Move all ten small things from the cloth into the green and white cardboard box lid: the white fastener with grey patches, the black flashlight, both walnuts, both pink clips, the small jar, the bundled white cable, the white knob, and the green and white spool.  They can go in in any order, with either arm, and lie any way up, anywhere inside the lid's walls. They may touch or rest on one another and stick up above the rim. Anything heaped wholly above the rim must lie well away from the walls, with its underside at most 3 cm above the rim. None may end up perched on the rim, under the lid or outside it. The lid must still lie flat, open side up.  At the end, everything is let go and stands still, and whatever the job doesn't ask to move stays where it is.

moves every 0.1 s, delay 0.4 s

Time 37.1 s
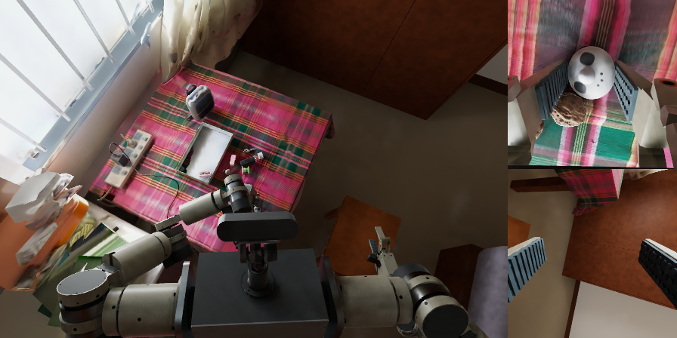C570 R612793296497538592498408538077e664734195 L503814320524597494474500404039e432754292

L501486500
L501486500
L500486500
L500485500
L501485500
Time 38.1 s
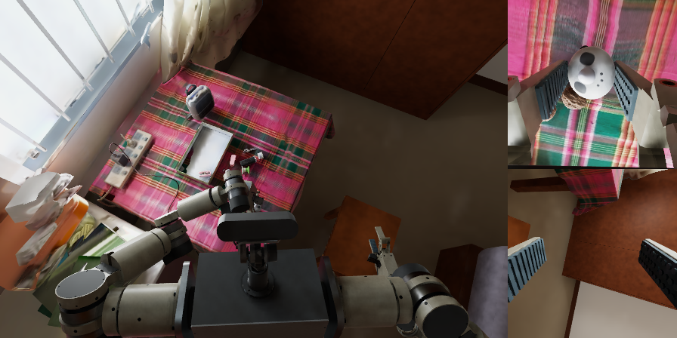C570 R612793296497538592498408538077e664734195 L503804320524597493474500404039e432749295

L498500504500497500490e499500501
L492501514500490500490e494502502
L483503527500482500490e487505504
L475503538501475499490e481508505
L467502547501468498490e477510506
L458502553501464498490e474509506
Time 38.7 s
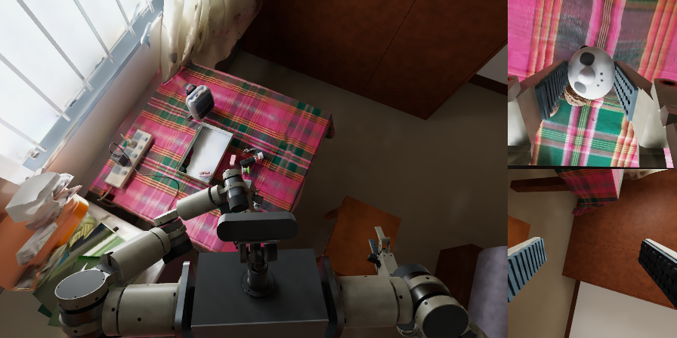C570 R612793296497538592498408538077e664734195 L502804322524597495478500402039e431749296

L451500556502463497490e472509506
L447497555502462496490e471508505
L444495551503463496490e472506504
L446493546504467496490e474505503
L452493537503472496490e478504502
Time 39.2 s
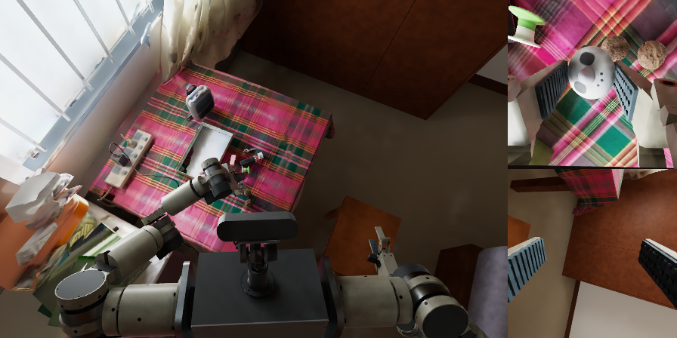C570 R612793296497538592498408538077e664734195 L483804346525596511534502406039e420753298

L463494526502479497490e485502501
L477496516502488498490e491501501
L491498506501496500490e496500500
hold
hold
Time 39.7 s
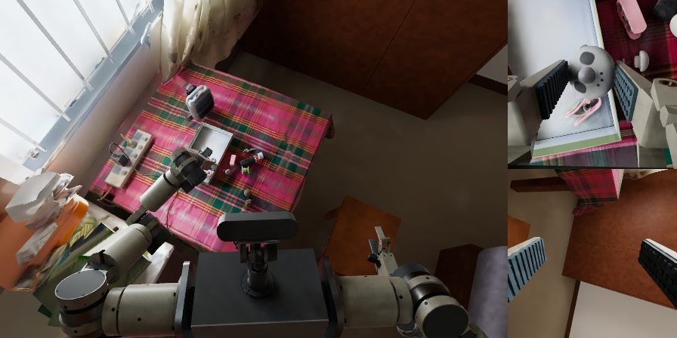C570 R612793296497538592498408538077e664734195 L456801369519593530583501444039e406756299

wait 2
L500505500
L500509500
L500510499
L500510499
L500509500
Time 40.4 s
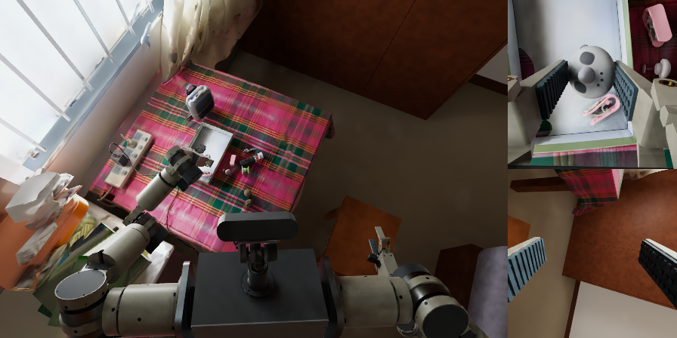C570 R612793296497538592498408538077e664734195 L451801371518593533586501449039e404757299

L500508500e505506495
L500506500e506505495
L501505499
L500505500
L500505500
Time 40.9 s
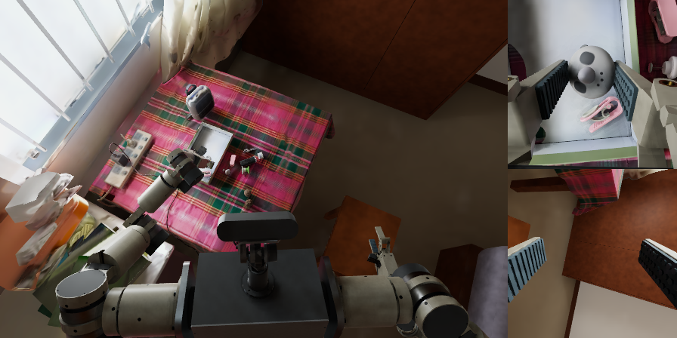C570 R612793296497538592498408538077e664734195 L451806371518593533586502450039e404759298

L499505500
L499505500
L500504499
L500503499
L500503500
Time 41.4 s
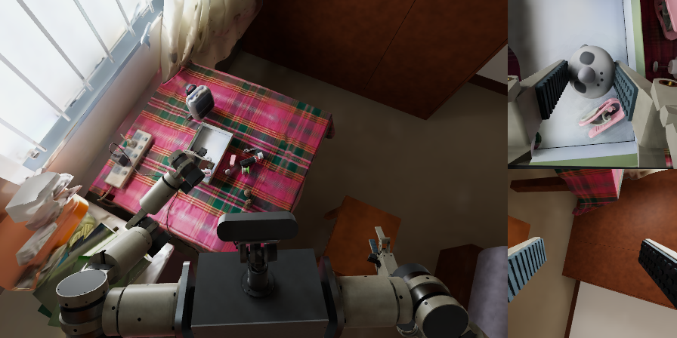C570 R612793296497538592498408538077e664734195 L452808371518593533586501450039e405760296

L500503500
L500503500
L500503500
L500503500
L500503500
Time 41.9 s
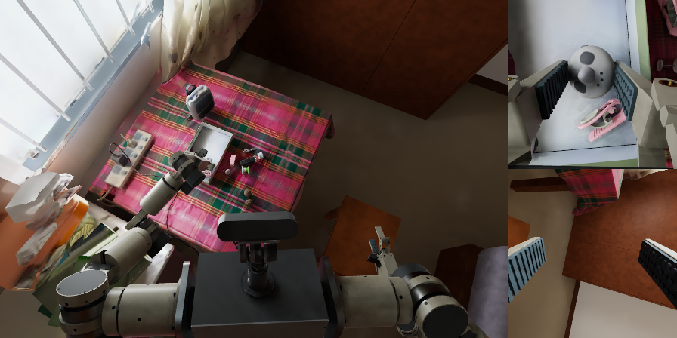C570 R612793296497538592498408538077e664734195 L452810371518593533586501450039e405761296

L499502500
L499502500
L500503500
L500503500
L500502500
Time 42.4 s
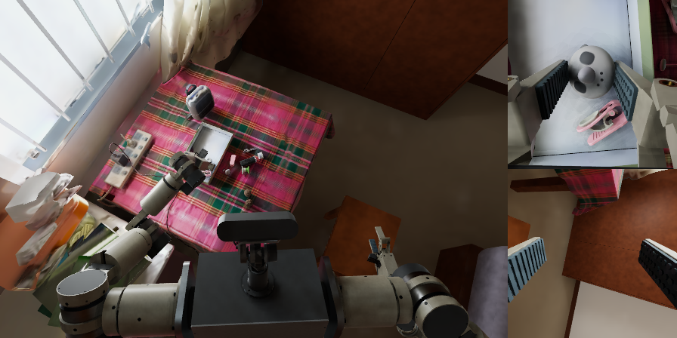C570 R612793296497538592498408538077e664734195 L452812371518593533586501450039e405762295

L500502500
hold
hold
hold
hold
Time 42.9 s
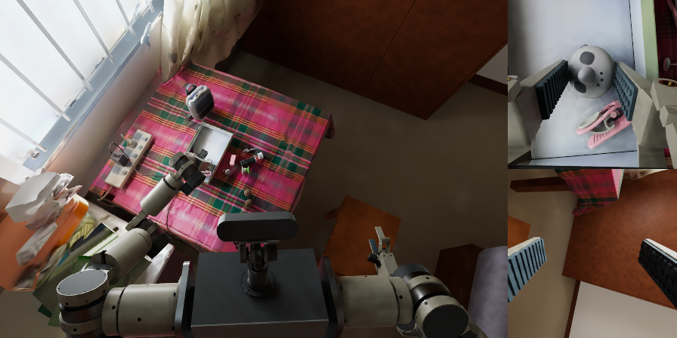C570 R612793296497538592498408538077e664734195 L452813371518593533586501450039e405762295

L500500500500500500514
L500500500500500500509
L500500500500500500508
hold
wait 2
L500494500
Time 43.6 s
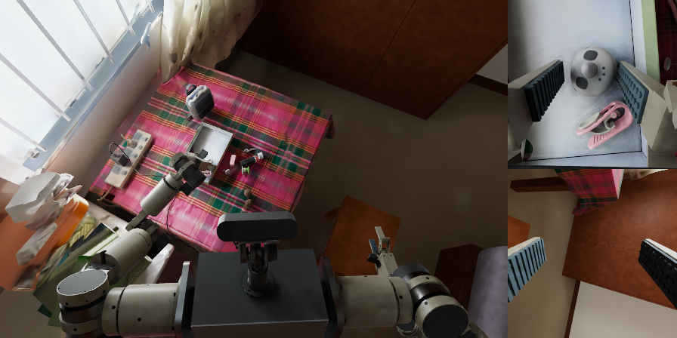C570 R612793296497538592498408538077e664734195 L452813371518593533586501450047e405762295

L500488500
L500486500
L500486500
L500491500
L501490501
L501487500
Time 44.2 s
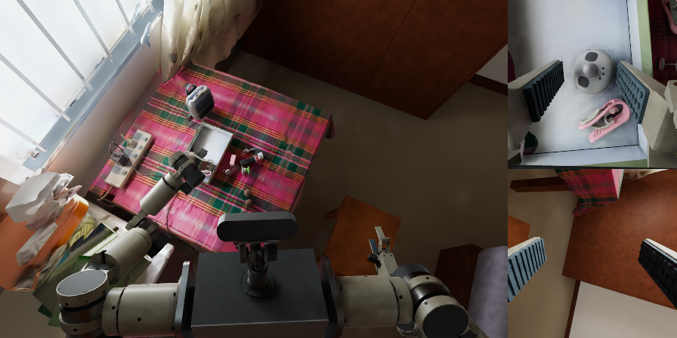C570 R612793296497538592498408538077e664734195 L451810371518593533586502449048e405761296

L500486500
L500486501
L501490501
L501496500
hold
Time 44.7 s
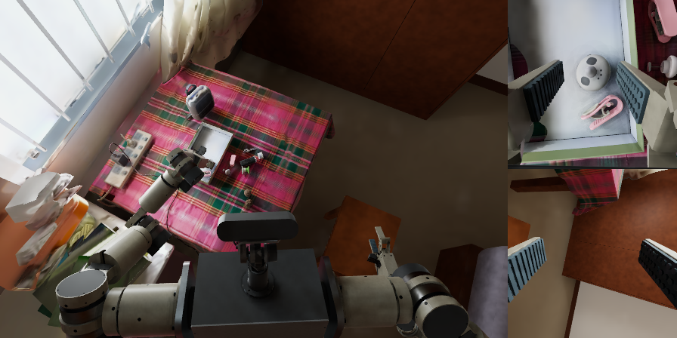C570 R612793296497538592498408538077e664734195 L451804371518593533586502449048e406759298

hold
hold
L513502493498501499500e505498500
L544506472494503500500e520493501
L572509448490505502500e536486501
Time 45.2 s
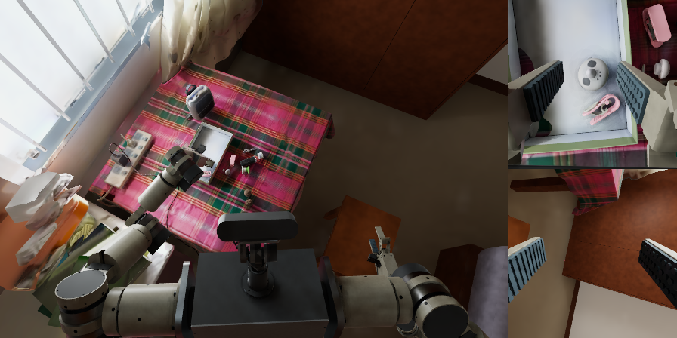C570 R612793296497538592498408538077e664734195 L452801371518593533586502449048e407757299

L580508433489506505500e545480499
L570504432492505507500e546477496
L551500444496503507500e538480494
L528499466498502505500e524486495
L510499487e510494498
L502499498
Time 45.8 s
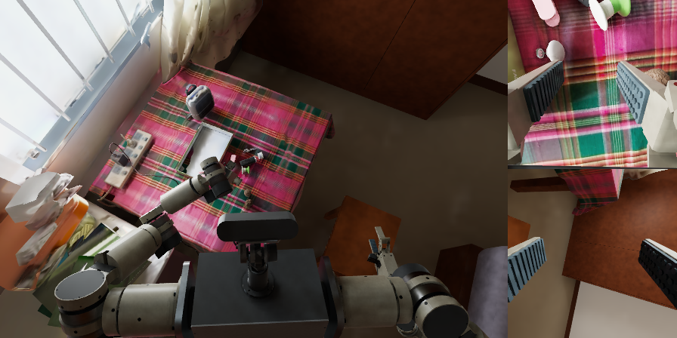C570 R612793296497538592498408538077e664734195 L482804348515597517583497444048e421751299

hold
hold
hold
L501504500
L501508501
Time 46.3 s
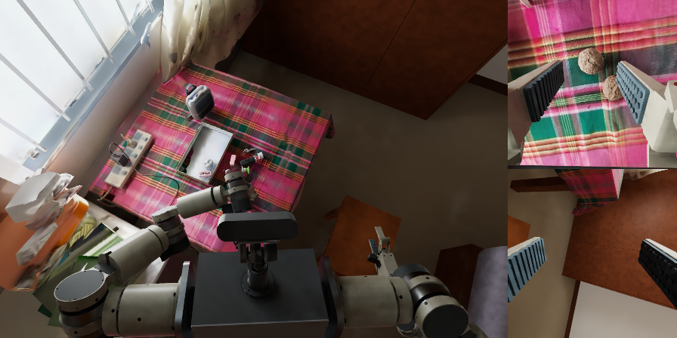C570 R612793296497538592498408538077e664734195 L493804336510598514582500442048e431746298

L501509501
L500505500e507508491
L500504500e506508492
L502506499
L501506501
L500505501
L500505501
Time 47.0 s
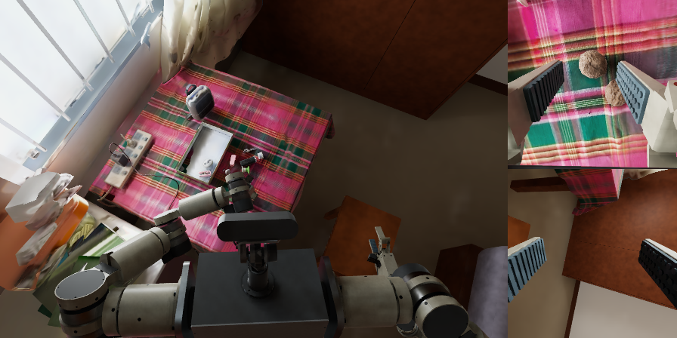C570 R612793296497538592498408538077e664734195 L493807337510598514582500442048e432748296

L500505500
L500504500
L501503501
L500503501
L500503500
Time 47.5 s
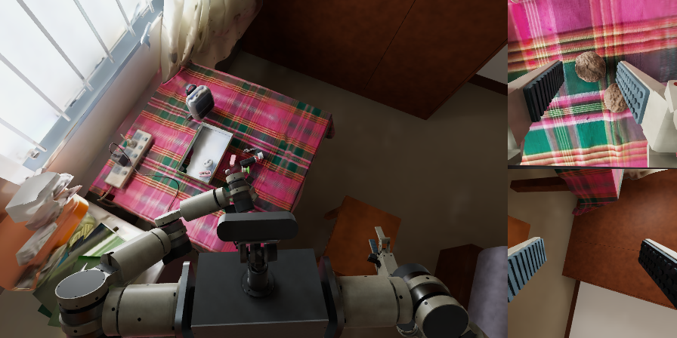C570 R612793296497538592498408538077e664734195 L494810337510598514582500442048e432749295

L500503500
L500503500
L500502500
L500502501
L500503501
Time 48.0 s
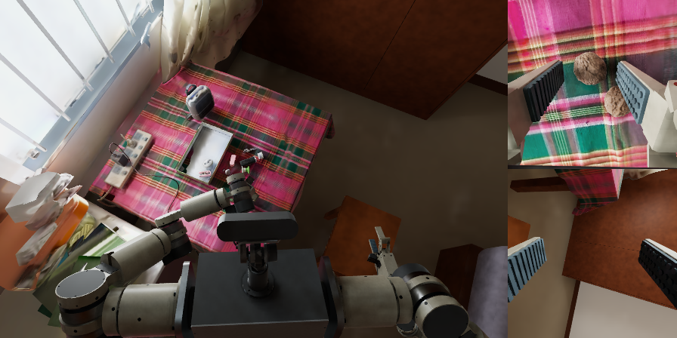C570 R612793296497538592498408538077e664734195 L494812337510598514582500442048e432749295

L500503500
L500502500
L500502500
L500502500
L500503501
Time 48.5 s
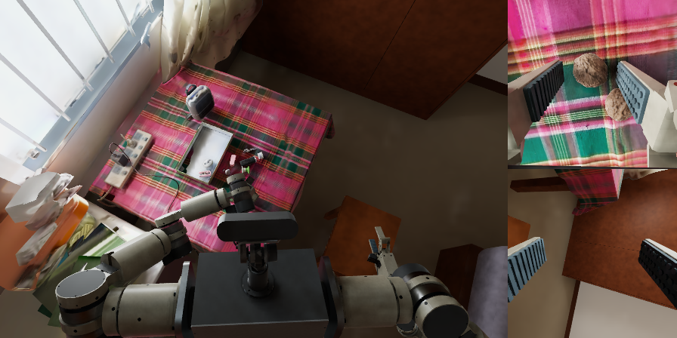C570 R612793296497538592498408538077e664734195 L494813337510598514582500442048e432750295

L500502501
hold
hold
hold
hold
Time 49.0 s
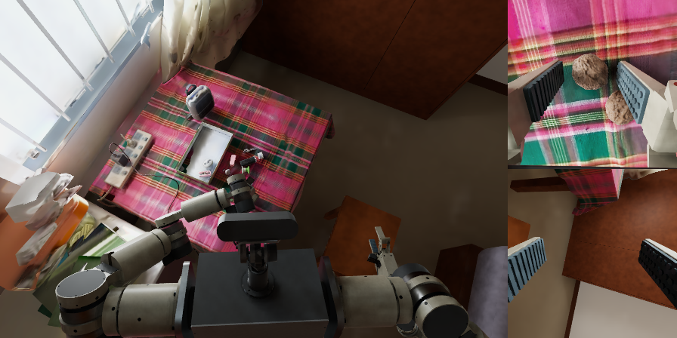C570 R612793296497538592498408538077e664734195 L494814338510598514582500442048e432750294

L500500500500500500460
L500500500500500500460
L500500500500500500463
L500500500500500500472
L500500500500500500472
L500500500500500500472
L500494500
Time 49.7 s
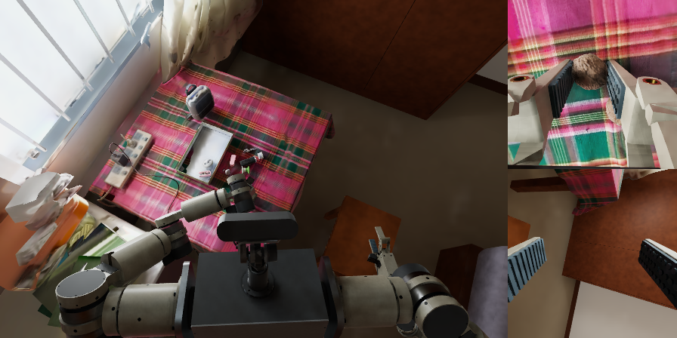C570 R612793296497538592498408538077e664734195 L494814338510598514582500442029e433750295

L500488500
L501486500
L501486500
L500486501
L500486501
L500486500
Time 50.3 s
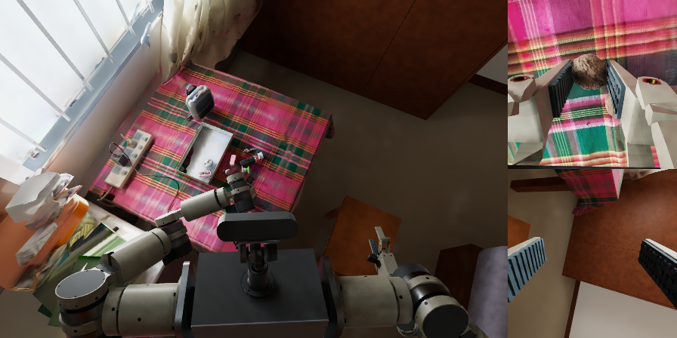C570 R612793296497538592498408538077e664734195 L494811338510599514582500442029e433748295

L500489500
L500495500
hold
hold
hold
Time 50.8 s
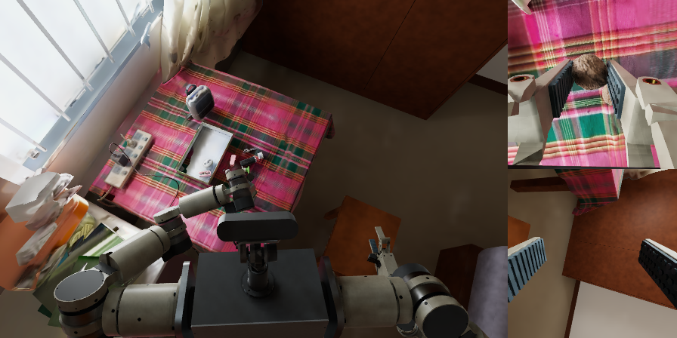C570 R612793296497538592498408538077e664734195 L494804338510599514581500442029e433745297

L493500505500499500490e496501502
L475502517499497500490e486505505
L451502530498494500490e473509509
L430500540498491500490e462512511
L416497544499489500490e456512510
L410493542501488500490e454510508
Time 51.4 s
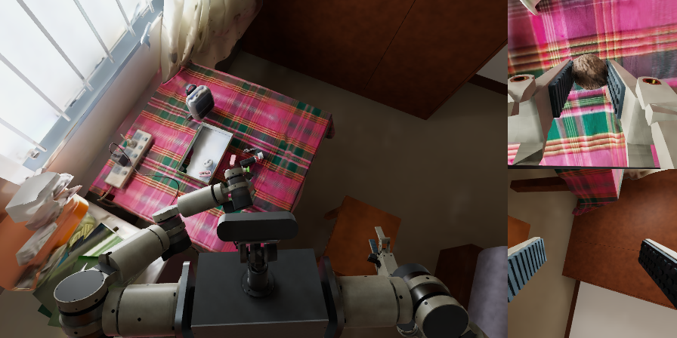C570 R612793296497538592498408538077e664734195 L491803339510599514582500443029e430745298

L413490536502489500490e457508505
L428490526502491500490e466505503
L455493514501494500490e479502501
L483498505e492501500
L497500501
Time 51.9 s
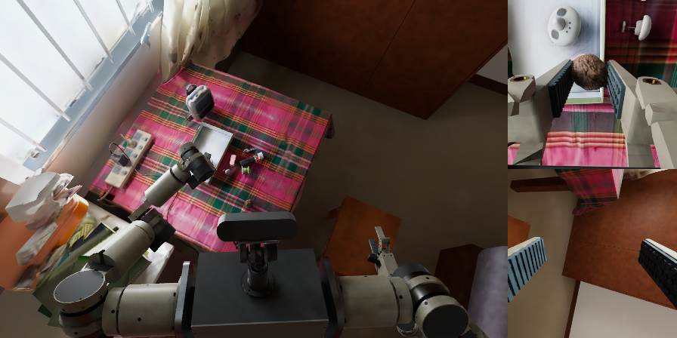C570 R612793296497538592498408538077e664734195 L449801359508599514591499459029e410750302

hold
hold
hold
L500505500
L500510500
